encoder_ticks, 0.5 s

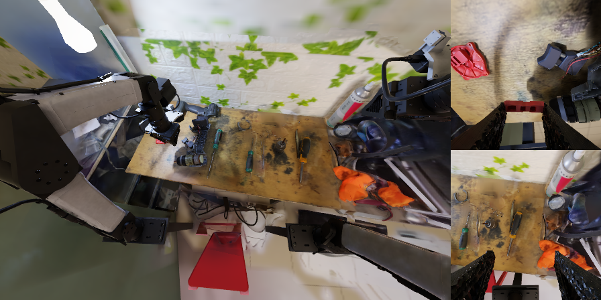R joints -14 78 97 -84 -5 -11, 275 -359 296, 44 0 -90, -3 -100 -1, 71. L joints -15 108 82 -69 -1 2, 314 234 70, -10 4 -99, -29 -96 -1, 43. Camera 34 -15 561, 45 5 -89, 4 -100 -3
1889,2933,3157,1089,1986,1923,71,1883,3281,2980,1260,2037,2070,43

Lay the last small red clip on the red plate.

1889,2933,3157,1089,1986,1923,70,2010,3267,2984,1325,2045,1970,0
